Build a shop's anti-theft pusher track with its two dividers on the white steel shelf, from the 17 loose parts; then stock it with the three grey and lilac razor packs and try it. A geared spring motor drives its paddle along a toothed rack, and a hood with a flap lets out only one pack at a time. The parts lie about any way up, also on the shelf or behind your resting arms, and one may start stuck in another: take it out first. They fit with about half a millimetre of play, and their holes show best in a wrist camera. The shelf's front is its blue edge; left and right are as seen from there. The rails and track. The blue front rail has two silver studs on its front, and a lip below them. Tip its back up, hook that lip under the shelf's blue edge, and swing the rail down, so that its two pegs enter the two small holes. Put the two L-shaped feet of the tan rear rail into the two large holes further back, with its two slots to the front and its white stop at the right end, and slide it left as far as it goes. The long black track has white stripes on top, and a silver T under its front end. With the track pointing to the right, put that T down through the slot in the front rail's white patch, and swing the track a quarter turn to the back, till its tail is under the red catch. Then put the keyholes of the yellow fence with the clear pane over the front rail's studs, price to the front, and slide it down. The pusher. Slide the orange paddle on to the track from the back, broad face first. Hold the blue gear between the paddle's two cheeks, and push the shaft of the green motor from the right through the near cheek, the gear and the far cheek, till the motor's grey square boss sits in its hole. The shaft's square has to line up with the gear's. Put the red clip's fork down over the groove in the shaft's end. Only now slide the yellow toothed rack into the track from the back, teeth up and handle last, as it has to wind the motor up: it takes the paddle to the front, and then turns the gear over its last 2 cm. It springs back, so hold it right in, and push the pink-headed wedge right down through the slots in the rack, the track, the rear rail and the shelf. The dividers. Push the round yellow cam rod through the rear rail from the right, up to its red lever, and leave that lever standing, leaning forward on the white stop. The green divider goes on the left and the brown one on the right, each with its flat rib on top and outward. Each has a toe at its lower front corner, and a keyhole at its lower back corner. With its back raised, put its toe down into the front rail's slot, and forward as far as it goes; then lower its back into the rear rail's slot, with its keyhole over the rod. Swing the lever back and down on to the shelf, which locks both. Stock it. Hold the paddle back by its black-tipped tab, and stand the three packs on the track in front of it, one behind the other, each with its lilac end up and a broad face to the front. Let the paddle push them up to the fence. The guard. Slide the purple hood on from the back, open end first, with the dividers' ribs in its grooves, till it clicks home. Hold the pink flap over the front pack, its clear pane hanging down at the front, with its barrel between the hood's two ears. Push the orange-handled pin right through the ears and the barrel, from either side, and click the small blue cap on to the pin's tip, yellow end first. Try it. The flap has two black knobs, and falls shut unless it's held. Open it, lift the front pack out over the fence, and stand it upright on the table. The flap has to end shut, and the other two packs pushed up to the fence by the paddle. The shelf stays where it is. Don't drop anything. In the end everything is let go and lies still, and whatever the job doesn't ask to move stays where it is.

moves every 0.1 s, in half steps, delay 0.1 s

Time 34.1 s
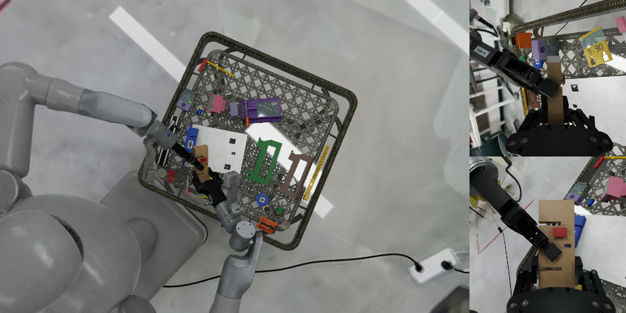C585 R479834268452543576583552523048e491805142 L477832270558566452444575535018e364770319

R500502500500500500460
R500502500
R500502500
R500502500
R500500500
L501500498500500500514
L501500498500500500511
L500500500500500500509
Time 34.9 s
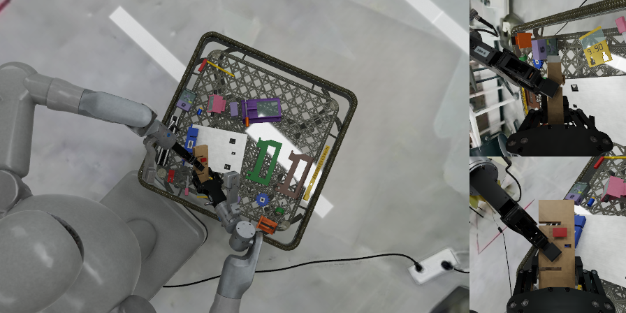C585 R480834268452543576583552523048e491805142 L477832270558566452444575535023e364770319

hold
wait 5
L496496505
L491490508
R514500502492504491490 L484480515
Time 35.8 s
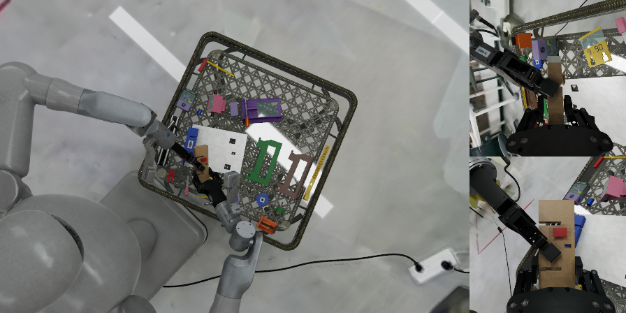C585 R480834268452543576583551523048e492805142 L476832270558566452444575535027e363769320

R530500505485510481490 L480474520
R534502513483512477490 L476468524
R530510518483512477490 L472466526
R526518522483512477490 L468472531489490504500
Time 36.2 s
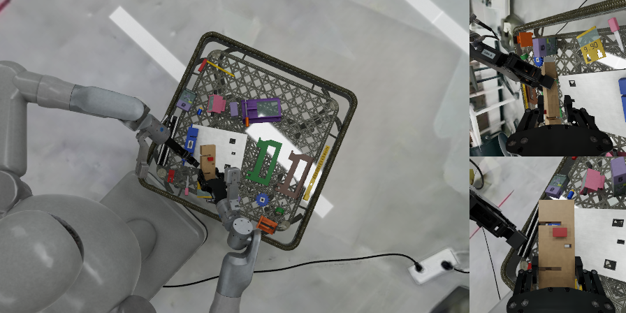C585 R486837270466560572591541509048e493805146 L471826274558566452444575535027e356767320

R526522522483512477490 L465478534479478508500
R524524524482512479490e516498543 L466492536477474512500
R526528525480512477490e517494547 L468496533475474510500
R528532522481510476490 L468504531474474512500
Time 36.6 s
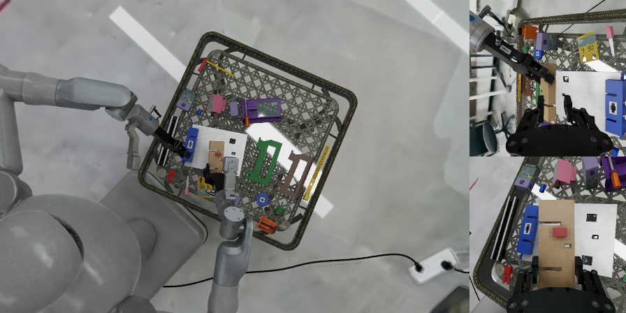C585 R492843273482573566596527496048e493807153 L466823280561562451436575515027e348766319

R523534525482510479490 L465508528474474512500
R526546525480512477490 L465510528475474513500
R524550527482512479490e504500556 L465510528475474513500
R515560519485510484490 L469510526474474512500
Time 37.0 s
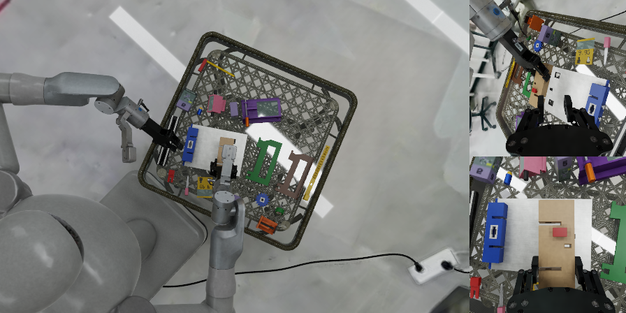C585 R498853278503584554598507484048e493809164 L459823286566557452429569485027e338767317

R515566516489508488490 L469512526475474510500
R508550509494504492490e510488516 L477510517485484508500
R503526503e521476503 L477508517484484510500
R508510499 L473508522477478512500
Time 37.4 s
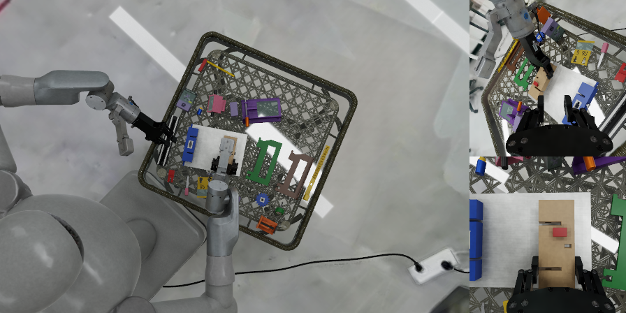C585 R499862280510586550598500481048e494809169 L454823290570554453429561465027e331767315

R508508497 L466512526474474512500e460510481
R504508498 L465514525474474512500e460508481
R506504500e521474500 L468512525474474512500
R506504500e526468501 L469512526474474512500
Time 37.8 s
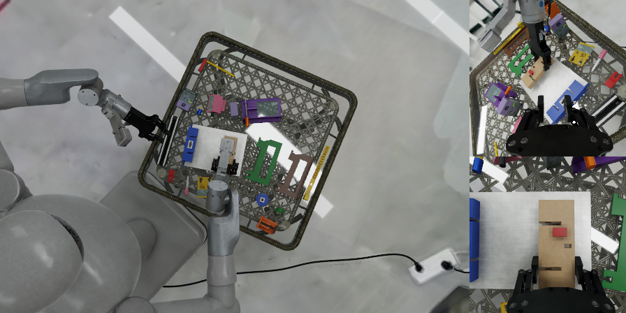C585 R499864280509586550598501481048e496806169 L448825296575551457434547441027e324768311

R513498498 L468512525474474512500
R507498498 L465514525474474512500
L468512525474474512500
Re516478500 L468512525474474512500
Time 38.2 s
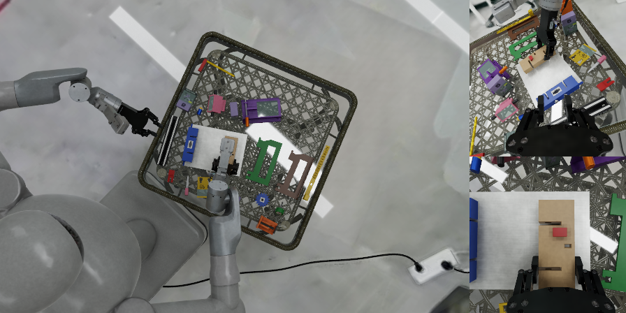C585 R500863280510586550598499481048e499803169 L443826300578549461443531424027e319767308

Re520472501 L470512522477478512500
R508498499 L474512520481480510500
R507498501 L478510516482484508500
L486508507490492505500
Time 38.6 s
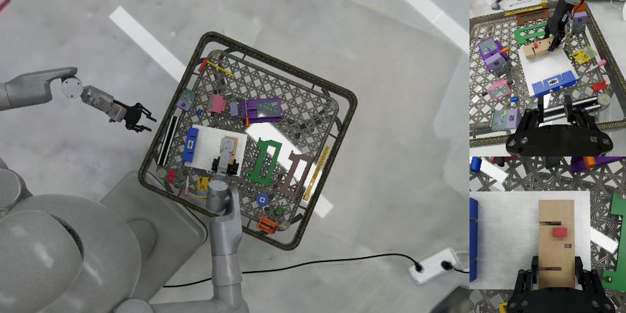C585 R500863280510586550598499481048e501800169 L438827305580549466454515412027e315766305

L489506506493494505500
Re511480502 L488506508490490505500
Re514476502 L486506509490490505500
R507498498 L488508508490490505500
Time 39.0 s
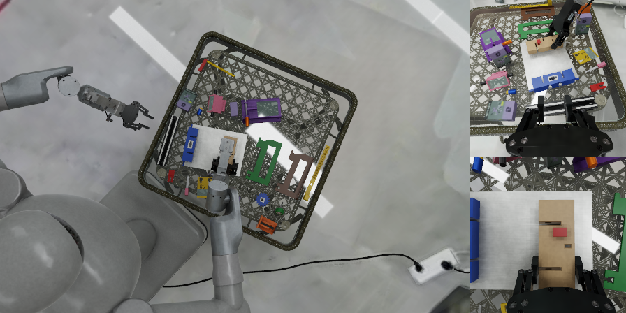C585 R500864280510586550598500481048e502798170 L436828307581549468460507408027e313766304

R506498500 L488506508490490505500
L489506506492494503500
L493504502
Re504490501 L497506500
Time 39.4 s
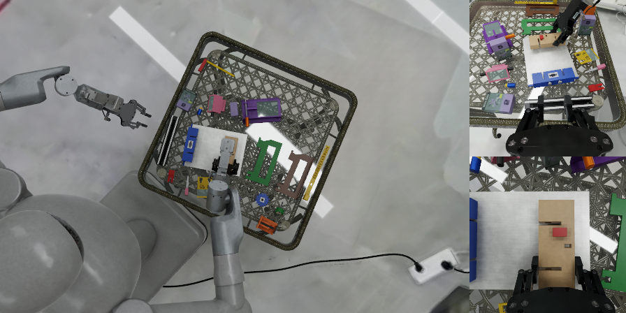C585 R500863280510586550598499481048e503797170 L434828308582549470464501407027e311765303

Re504490501 L498504499
L498504499
hold
hold
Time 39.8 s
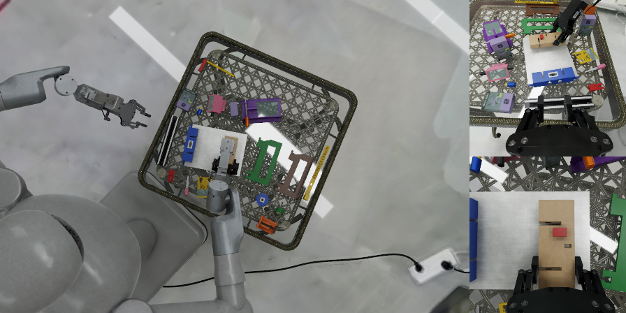C585 R500863280510586550598499480048e503796170 L434829308582549469464501407027e311765303

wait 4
R500504500
R500506500499500502490
R498508499
R497508500
R494508500
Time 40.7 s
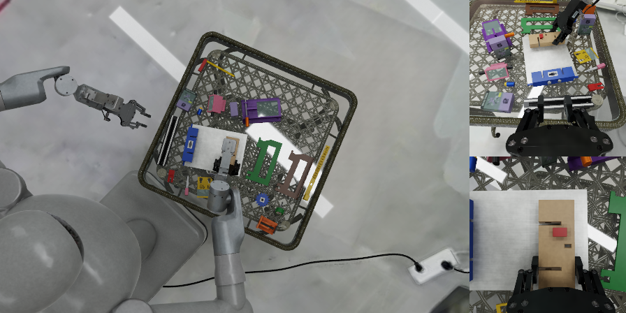C585 R501865279510587549598500480048e503795170 L434829308582549469464501407027e311765303

R496508502e506490505
R496508502e506490505
R498510499
R500500500
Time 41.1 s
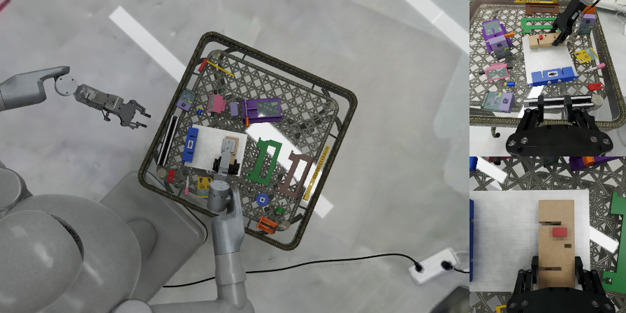C585 R501865280510586549598500480048e504794170 L434829308582549469464501407027e311765303

hold
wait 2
R498500499
R497500497
R495502496
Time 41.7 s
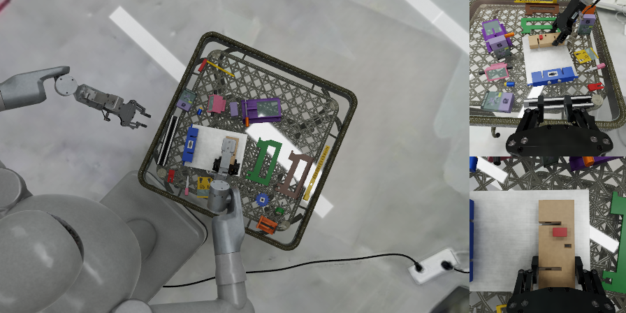C585 R501865280510586549598500480048e504794170 L434829308582549469464501407027e311765303

R495504496
R494504498
R496504499
R497504497
R497504497
R497504497e506490500
R498504496e506488500
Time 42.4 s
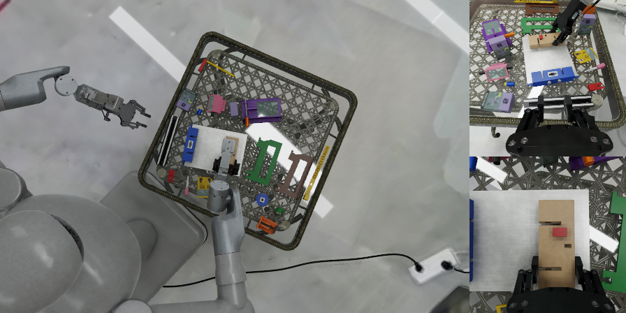C585 R501865280510586550598500480048e504794170 L434829308582549469464501407027e311765303

R497504495
R495504493
R494504495
R493504496
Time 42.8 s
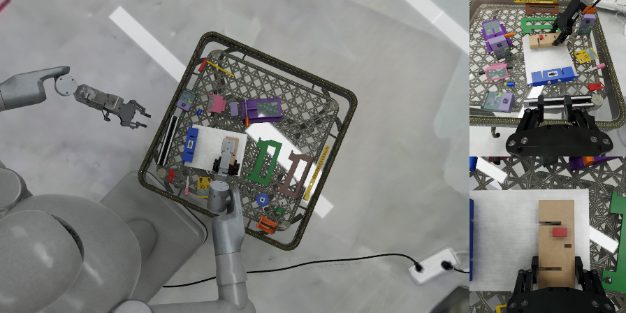C585 R501865280510586550598500480048e505793170 L434829308582549469464501407027e311765303

R494504498
R494504500
R496504502
R497504500
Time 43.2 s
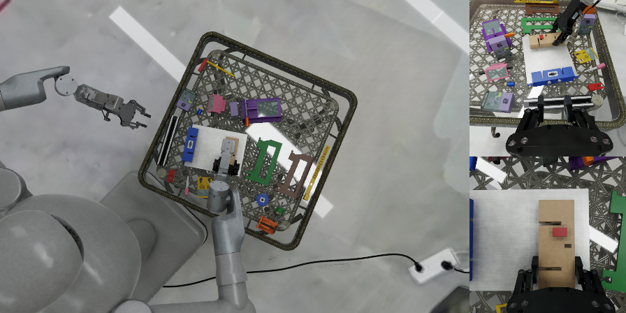C585 R501865280511586549598500480048e505793170 L434829308582549469464501407027e311765303

R498504499
R498506496
R500506494
R498506493
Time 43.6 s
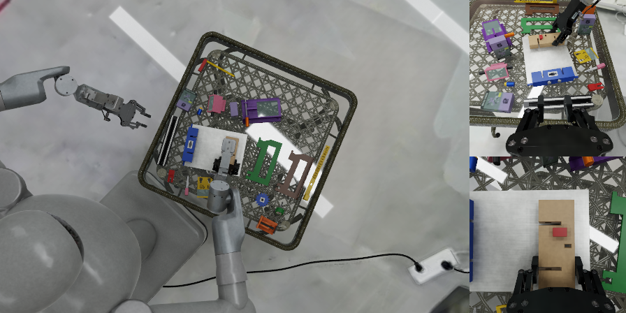C585 R501865280510586550598500480048e505793171 L434829308582549469464501407027e311765303

R497506492
R494506492
R495506496
R497508500
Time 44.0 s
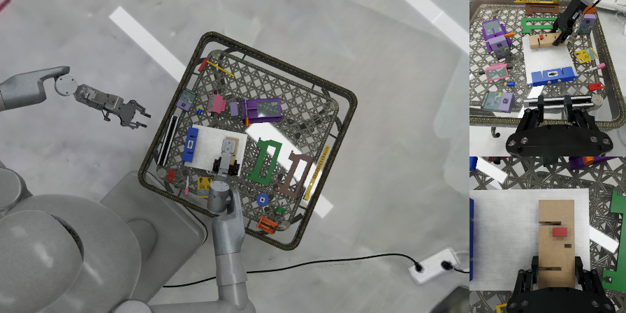C585 R501865279510586550598500480048e505793170 L434829308582549469464501407027e311765303

R497508500
R497506500
hold
hold
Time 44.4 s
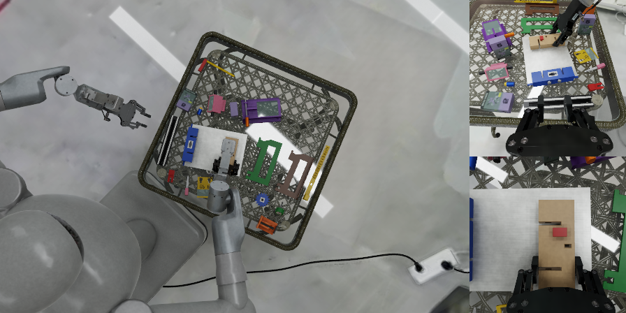C585 R500866279510586549598500480048e505793171 L434829308582549469464501407027e311765303

R498504499
R500506500
R500508500
R499508502
R499504502
hold
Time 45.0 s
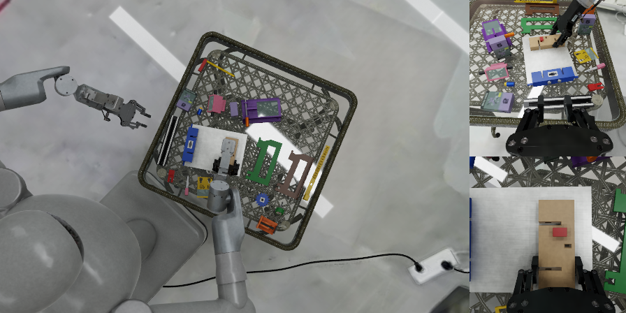C585 R500867280510587549598500480048e505793171 L434829308582549469464501407027e311765303

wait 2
R500502503
R500502506
R501502508
R501502508
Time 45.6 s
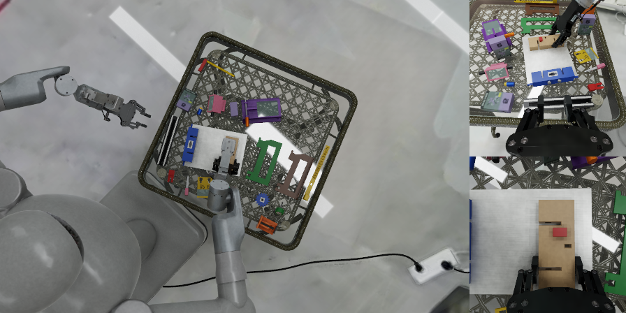C585 R500867280510586549598500480048e505793172 L434829308582549469464501407027e311765303

R501502508
R501502508
R499502504
R499502502
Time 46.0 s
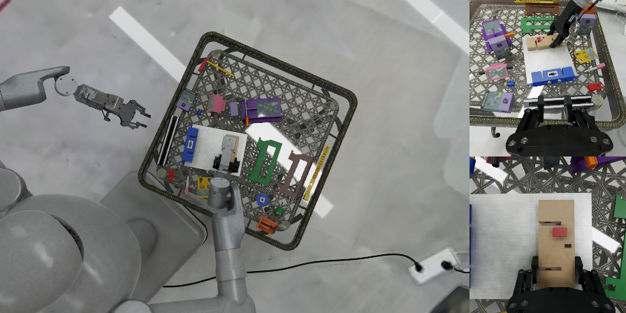C585 R501867282510587549598500480048e504793173 L434829308582549469464501407027e312765303

R500500500
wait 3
R500500500500500500514 L500502500507512504522
R500500500500500500509 L500506500516526509522
R500500500500500500508 L510506504520530507515
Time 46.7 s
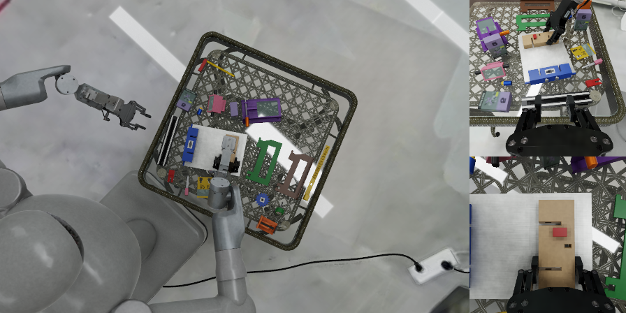C585 R501867282510587549598500480052e504793173 L433830307578552466458503409040e313766304

L516510503520532507500
R500490494 L516516500519532509500
R496480489 L516516500520532507500
R494458476 L516518500520532507500
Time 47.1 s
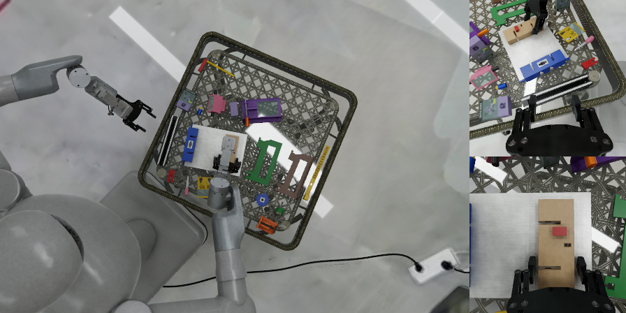C585 R500865281510587549598500480056e505792171 L435835307563564456435512425049e323767310

R494442471 L518520500519532509500
R503438460508492499500 L517518499518528507500
R508442454516486500500 L515518498516526506500
R517454454514488499500 L511514499512520505500
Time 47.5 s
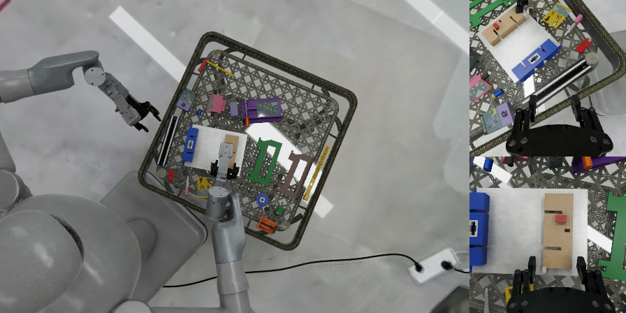C585 R500855273507584554599502486056e506788161 L437839307549573453420516442049e332768315

R515458452514486499500 L511516499513522506500
R515456447518482500500 L511520499516526506500
R517470454514488499500 L513512498512520505500
R516472451514488499500 L511514499512520505500
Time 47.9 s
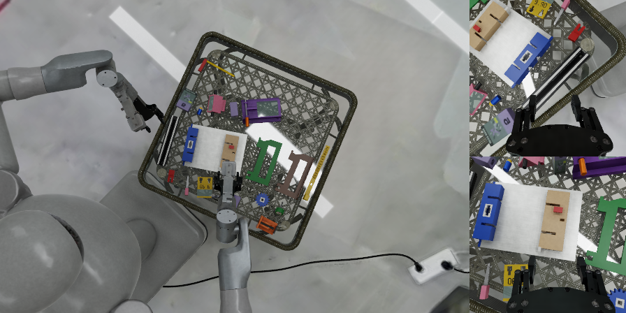C585 R503847264501577563600502496056e506780145 L439843306539579453412517456049e340768318

R510464445518480500500 L511520499516526506500
R516478451511488499500 L510514498512518505500
R515478452513488498500 L513514498513518506500
R508468446518480500500 L511520502516526509500
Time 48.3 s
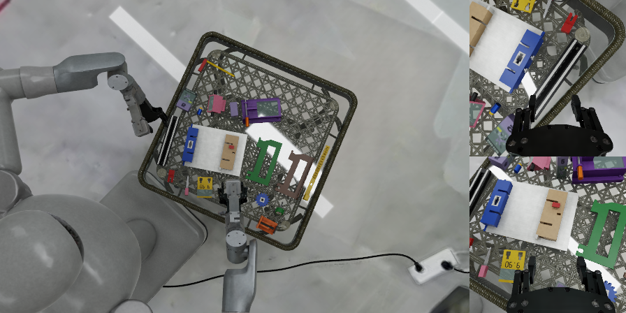C585 R504841257494570571600502507056e503773134 L440846306529584455406517470049e347768319

R515480452513488501500 L513512498512520505500
R518482452513488501500 L511514499512520505500
R515472444518480500500 L511522499515526508500
R521484452510490498500 L513514498512520505500e546478503
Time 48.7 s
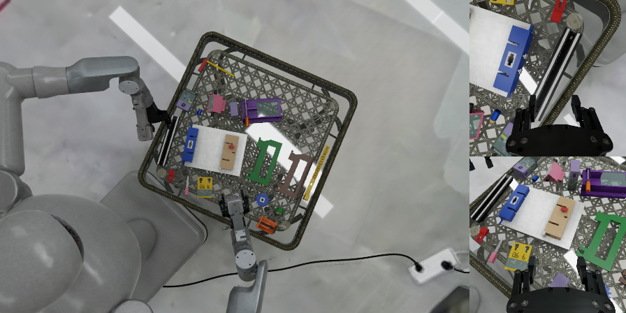C585 R506834247481559579597501523056e498767124 L442851306516590460401513490049e356767320

R516488458508492499500 L510512498510516504500e541472501
R507480461513486501500 L509512505513518506500
R517484456511488499500 L511512502512518505500
R509490471508492499500 L508508499509512502500
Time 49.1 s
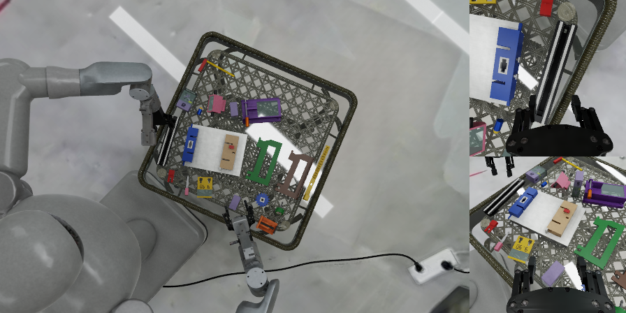C585 R508830239475552582595498530056e494763120 L444854305508593465401510503049e365764320

R506500484 L507514501510516504500
R502502494 L510516501513522506500e549476492
L510516498513520506500e552472492
L509504502509510502500
